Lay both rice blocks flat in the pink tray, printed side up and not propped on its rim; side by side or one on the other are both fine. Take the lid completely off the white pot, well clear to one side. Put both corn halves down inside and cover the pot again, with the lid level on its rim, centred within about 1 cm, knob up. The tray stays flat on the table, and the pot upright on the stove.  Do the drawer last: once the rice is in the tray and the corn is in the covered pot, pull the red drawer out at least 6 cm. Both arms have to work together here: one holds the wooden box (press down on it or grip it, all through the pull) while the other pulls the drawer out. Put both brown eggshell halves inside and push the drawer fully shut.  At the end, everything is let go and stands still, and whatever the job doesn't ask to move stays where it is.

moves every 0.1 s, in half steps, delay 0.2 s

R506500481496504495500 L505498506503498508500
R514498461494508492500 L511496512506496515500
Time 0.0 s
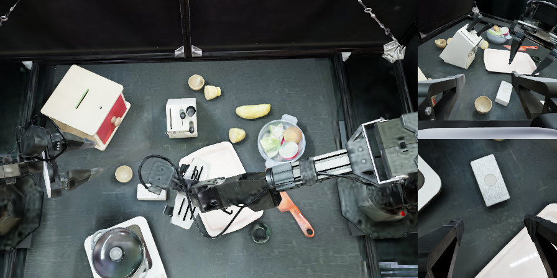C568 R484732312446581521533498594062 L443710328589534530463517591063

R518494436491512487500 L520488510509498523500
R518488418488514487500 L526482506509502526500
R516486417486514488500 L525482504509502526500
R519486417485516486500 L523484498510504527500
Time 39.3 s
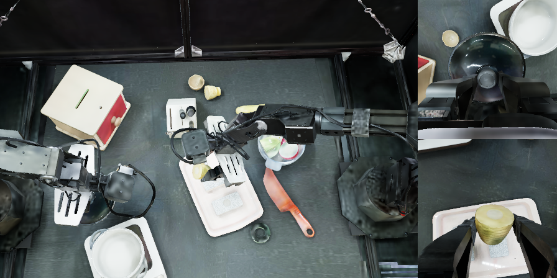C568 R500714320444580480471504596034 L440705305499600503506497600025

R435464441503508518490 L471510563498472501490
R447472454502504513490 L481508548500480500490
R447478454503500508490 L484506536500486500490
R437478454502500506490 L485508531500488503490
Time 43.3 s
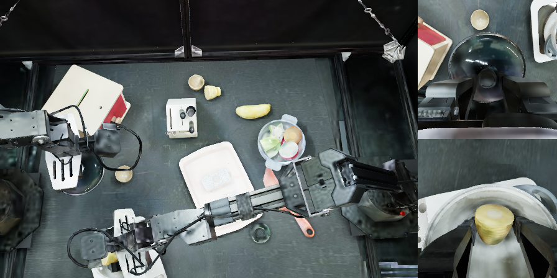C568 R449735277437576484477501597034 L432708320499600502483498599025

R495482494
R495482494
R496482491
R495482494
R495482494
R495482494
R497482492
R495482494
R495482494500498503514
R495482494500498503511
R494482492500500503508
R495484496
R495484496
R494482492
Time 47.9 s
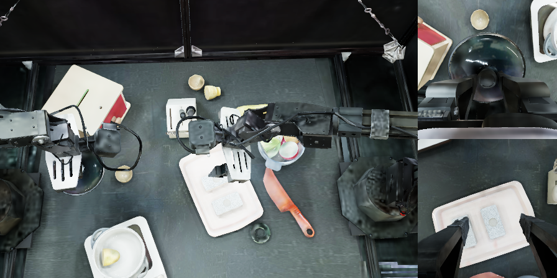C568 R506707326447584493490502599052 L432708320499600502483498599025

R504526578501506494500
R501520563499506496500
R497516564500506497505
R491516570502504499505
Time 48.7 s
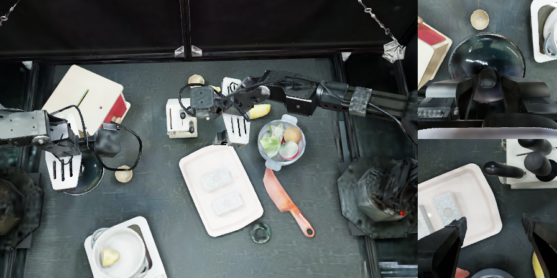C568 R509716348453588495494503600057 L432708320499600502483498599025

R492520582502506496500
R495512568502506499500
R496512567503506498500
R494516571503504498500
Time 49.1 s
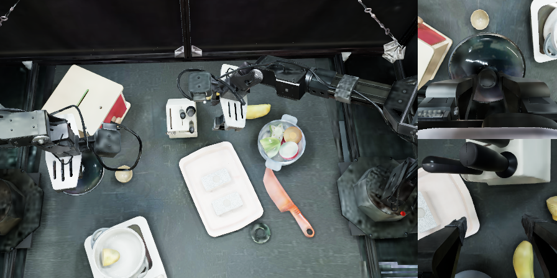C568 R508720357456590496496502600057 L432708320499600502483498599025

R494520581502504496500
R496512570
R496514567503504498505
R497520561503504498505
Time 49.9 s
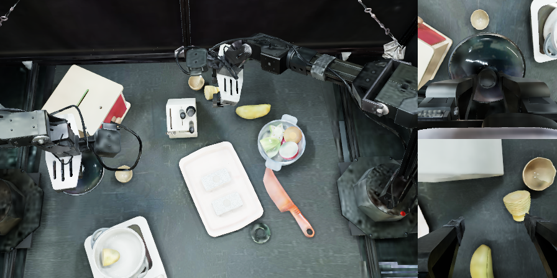C568 R509730379462592498501503600061 L432708320499600502483498599025

R495506528
R496504525504502502500
R496502525
R495500523504502502500
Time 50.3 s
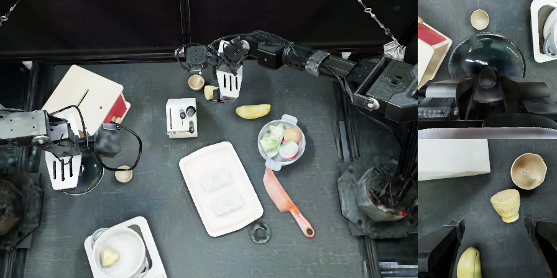C568 R510734383463593498502503600061 L432708320499600502483498599025

R495500523
R496500522506502501500
R495498521
R494492516
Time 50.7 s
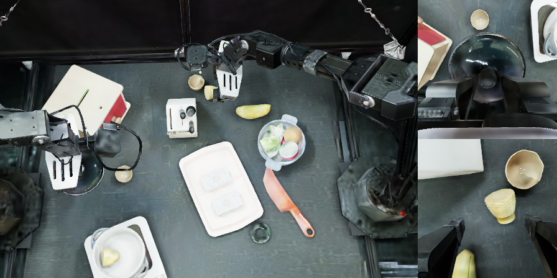C568 R510736384464593499502502600061 L432708320499600502483498599025

R493488515
R493488515
R493486515
R495488514
R495486514
R495486514
R495490511
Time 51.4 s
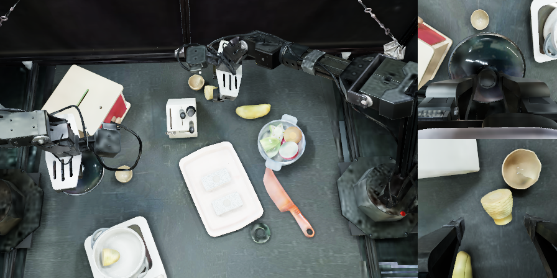C568 R510737385465593500502501600061 L432708320499600502483498599025

R498494504
R498494504
R498496501
R498496501
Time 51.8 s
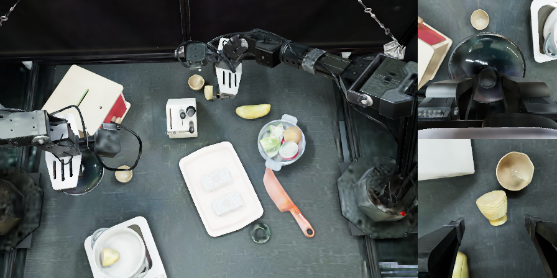C568 R510736387464593501503500600061 L432708320499600502483498599025

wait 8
R496512498500504500500
R493526497500506500500
R495526496
R499536491
R498542487
R499544486
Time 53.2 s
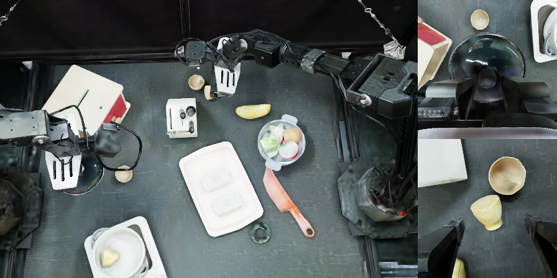C568 R508737388462592504507499600062 L432708320499600502483498599025

R498540484
R498538484
R498536484
R500536483
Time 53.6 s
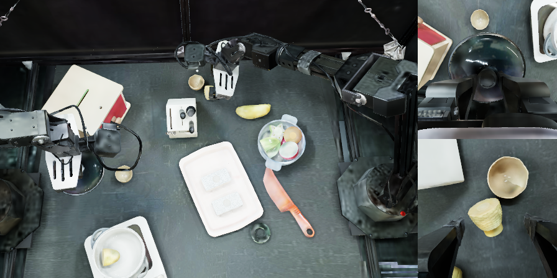C568 R508741389462592504508499600062 L432708320499600502483498599025

R500536483
R501532484
R501526484496496495500
R503522483496496495500
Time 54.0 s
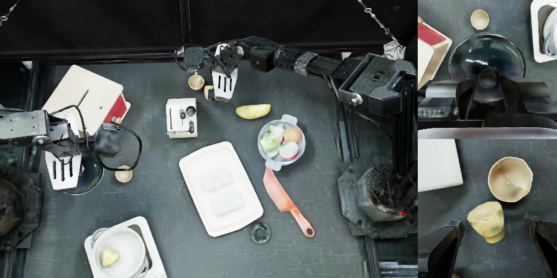C568 R507744389462592504508499600062 L432708320499600502483498599025

R501518484
R502518486
R501518484
R502518486
R502518486
R501518484
R502518486
R502518486
R503518488
R501516484
R502516486
R503514488
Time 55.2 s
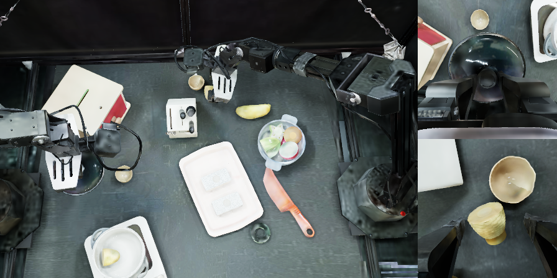C568 R507745388462593504508499600062 L432708320499600502483498599025

R505514489
R503514488
R503514490
R503514490
R503512490
R503512490
R503512490
R501510492
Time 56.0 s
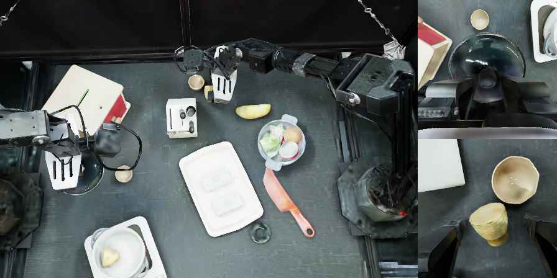C568 R507745388463593503507499600062 L432708320499600502483498599025

R502506496
R502504499
hold
hold
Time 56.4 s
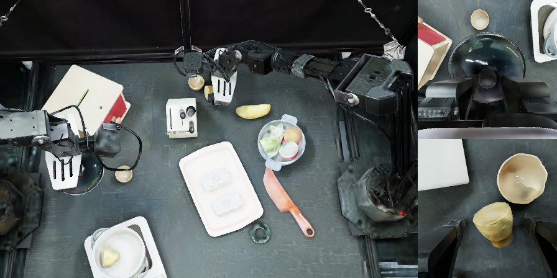C568 R507746387464593502506500600062 L432708320499600502483498599025

hold
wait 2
R500500500500500500460
R499498498498500501460
R500500500500500500460
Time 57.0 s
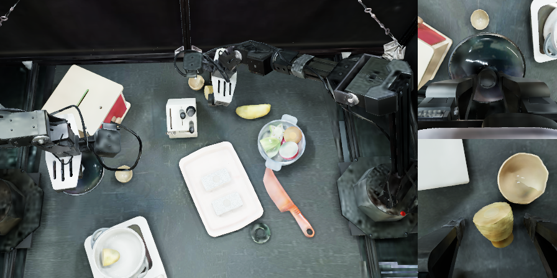C568 R507747387464593502506500600055 L432708320499600502483498599025

R502500499500502500466
R502500499500502500467
R500500500500500500467
R501500502500500500467
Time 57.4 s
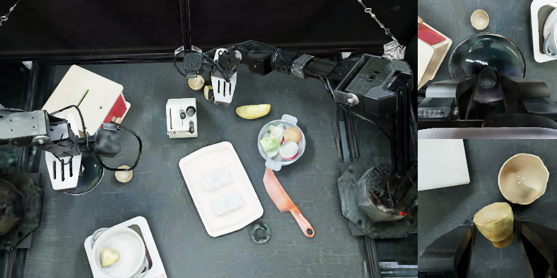C568 R507747387464593502506500600034 L432708320499600502483498599025

R506476501
R510454500
R515412487
R516376478
R513392456502500503490
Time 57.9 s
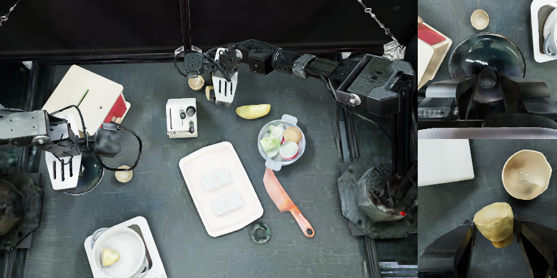C568 R508746386465594501505501600034 L432708320499600502483498599025

R509424437501496504490
R504448423501494504490
R502464444
R504466443
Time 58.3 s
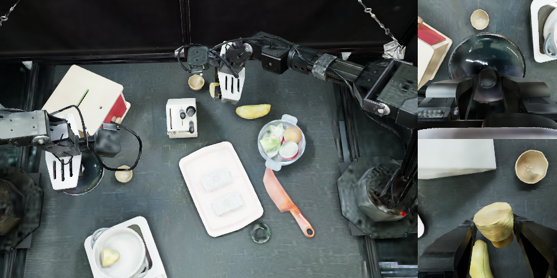C568 R511729378464593501504501600034 L432708320499600502483498599025

R504466438501498502490
R502464424
R500472441500496503490
R502474442500496503490
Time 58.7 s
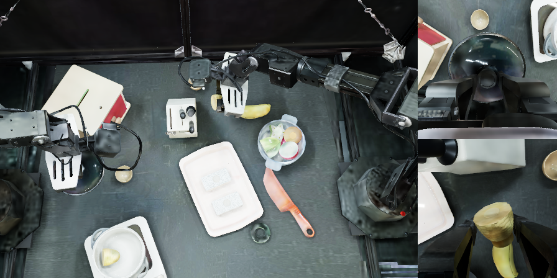C568 R512724366463593500502501600034 L432708320499600502483498599025

R504470438500498503490
R504466423500496503490
R503474439
R504476440501496502490
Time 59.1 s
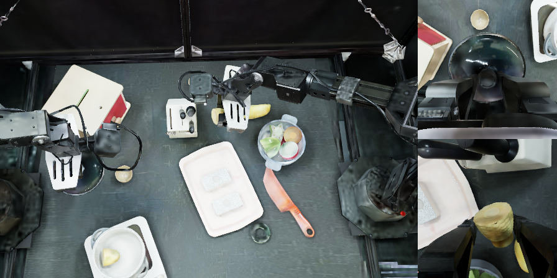C568 R512720355462593499499501600034 L432708320499600502483498599025

R504474438
R505470425501496502490
R501476440
R498478442500496503490
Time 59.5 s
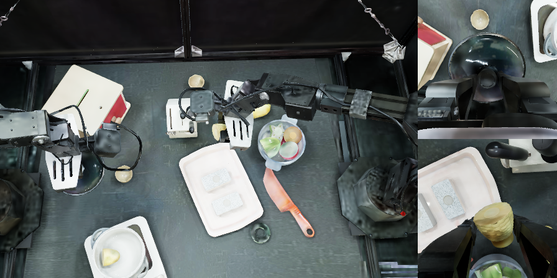C568 R512716343462592498497501600034 L432708320499600502483498599025

R494478437500496503490
R492474424
R494482440
R483482446501496502490
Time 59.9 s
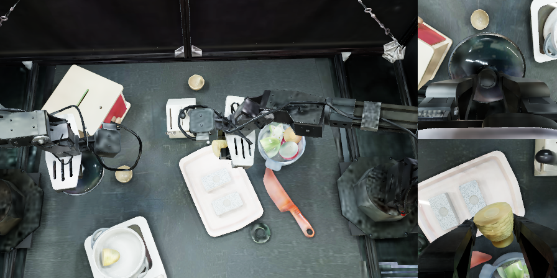C568 R512712332461592496494501600034 L432708320499600502483498599025

R471482442501496502490
R460476430500494503490
R467484447
R459486453501496502490
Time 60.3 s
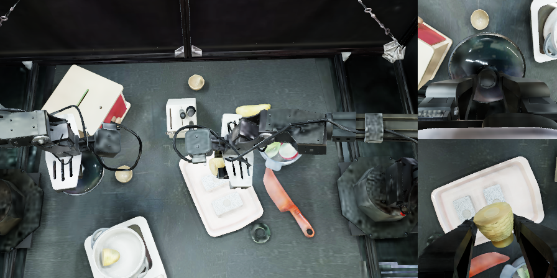C568 R510710321461592495491502600034 L432708320499600502483498599025

R445488454
R435488443501496504490
R450490455
R446492460
